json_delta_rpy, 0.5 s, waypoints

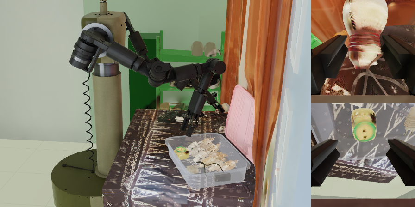R 495 -327 137, -32 -17 -93, 34 -94 6, 61. L 704 279 27, 60 34 -72, 49 -87 0, 45. Base. Camera 491 -1930 864, -8 94 -34, 100 9 0

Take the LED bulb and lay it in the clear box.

{"right": {"position": {"x": -0.6, "y": -0.7, "z": -0.6}, "rotation": {"roll": 0.3, "pitch": -0.1, "yaw": -0.1}, "grip": 1.00}, "left": {"position": {"x": -9.1, "y": -10.8, "z": 60.0}, "rotation": {"roll": 0.0, "pitch": 0.1, "yaw": 0.1}, "grip": 0.47}}
